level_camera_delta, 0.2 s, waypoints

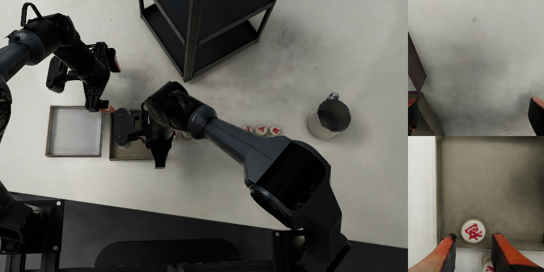R -36 817 224, -13 99 -3, -5 3 100, 35. L -147 829 351, 32 95 -2, 6 0 100, 100. Camera 858, 9 96 28, 100 -9 0

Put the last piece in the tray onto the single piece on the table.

R492504499501499499501 L500500500500500500500
